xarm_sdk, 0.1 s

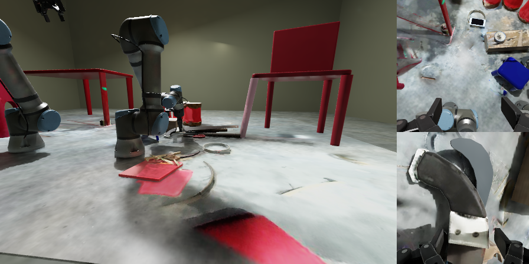R 420 -487 55, 35 1 -94, 90 27 34, 79. L 172 169 707, 38 -1 -93, 0 -100 0, 88. Camera -838 -757 312, 97 10 -21, 11 -99 1
right.set_servo_cartesian([420.2, -487.5, 54.6, 160.1, 4.8, 104.6])
right.set_gripper_position(764)
left.set_servo_cartesian([172.4, 169.4, 706.9, 179.7, -22.1, -0.1])
left.set_gripper_position(850)

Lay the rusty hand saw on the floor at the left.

right.set_servo_cartesian([422.1, -487.6, 47.3, 160.2, 4.8, 104.6])
right.set_gripper_position(726)
left.set_servo_cartesian([172.2, 169.4, 706.7, 179.7, -22.1, -0.2])
